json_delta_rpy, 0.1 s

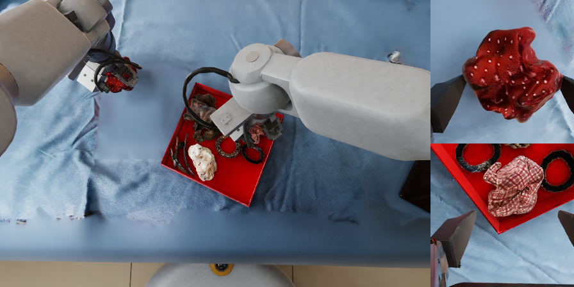R 495 -85 97, 7 -8 -99, 79 62 0, 81. L 621 260 44, 5 7 -100, 57 82 9, 90. Camera 293 -7 856, 19 2 -98, 1 -100 -2

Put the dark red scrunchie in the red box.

{"right": {"position": {"x": -1.4, "y": -6.3, "z": 0.8}, "grip": 0.83}, "left": {"position": {"x": -5.0, "y": -5.1, "z": 1.8}, "rotation": {"roll": 0.0, "pitch": -0.1, "yaw": 1.3}, "grip": 0.62}}
